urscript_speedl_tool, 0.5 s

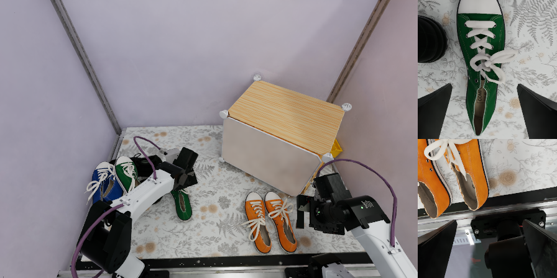R 340 725 246, 2 95 33, 99 4 -16, 86. L -129 778 434, -21 82 53, 93 0 36, 85. Camera 894, 0 75 66, 100 0 0

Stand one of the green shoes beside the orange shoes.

speedl(in_tool([0.000, 0.000, 0.000, 0.00, 0.00, 0.00]), a=5) # right
rq_move(0) # right
speedl(in_tool([0.000, 0.000, 0.000, 0.00, 0.00, 0.00]), a=5) # left
rq_move(3) # left
